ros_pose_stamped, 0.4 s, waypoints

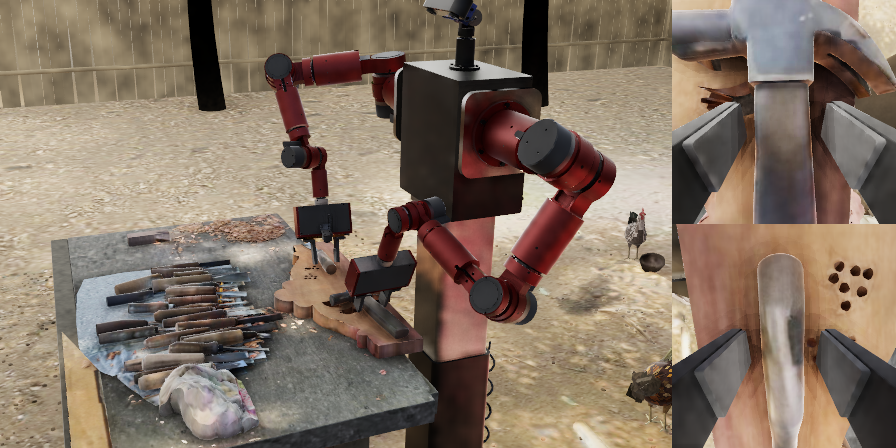R 252 -244 58, 4 34 -94, 99 -12 0, 50. L 242 47 57, 3 -44 -90, -100 -6 -1, 56. Camera 910 1612 876, -33 -88 -34, -94 35 0
right_pose: {position: {x: 0.2524, y: -0.2438, z: 0.0579}, orientation: {x: -0.736, y: -0.655, z: -0.128, w: 0.114}}
right_gripper: {position: 0.0497}
left_pose: {position: {x: 0.2421, y: 0.0467, z: 0.0574}, orientation: {x: 0.708, y: -0.669, z: 0.166, w: 0.152}}
left_gripper: {position: 0.0560}

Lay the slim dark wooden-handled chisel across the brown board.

right_pose: {position: {x: 0.2566, y: -0.2446, z: 0.0806}, orientation: {x: -0.740, y: -0.652, z: -0.125, w: 0.112}}
right_gripper: {position: 0.0500}
left_pose: {position: {x: 0.2416, y: 0.0517, z: 0.0795}, orientation: {x: 0.709, y: -0.669, z: 0.165, w: 0.152}}
left_gripper: {position: 0.0554}
